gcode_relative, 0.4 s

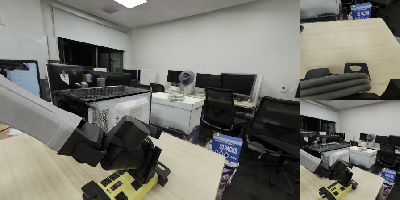R 513 -333 54, 85 -6 -52, -9 -99 -4, 42. Camera 221 -533 377, 80 56 -22, 58 -81 6

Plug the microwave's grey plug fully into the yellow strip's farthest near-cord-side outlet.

G91 G1 X-49.5 Y3.1 Z3.4 A-0.5 B0.1 C0.2 S74.0
